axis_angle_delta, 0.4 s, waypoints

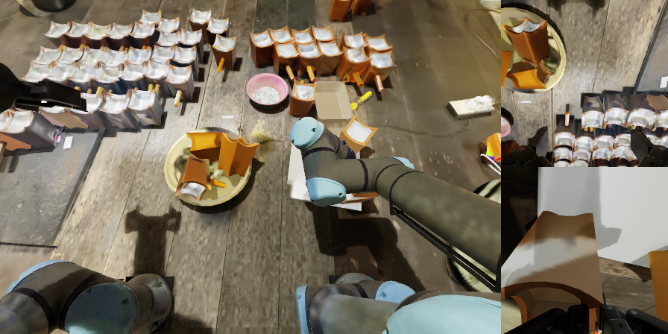R 365 -343 119, 1 -71 -71, 100 7 -6, 11. L 371 369 422, 46 0 -89, -2 100 -1, 88. Camera 78 4 770, 42 0 -91, 0 -100 0

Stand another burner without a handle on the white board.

right position: 0.0 0.0 -0.1; rotation: 0.13 -0.01 -0.99 0.1; gripper: 2.8
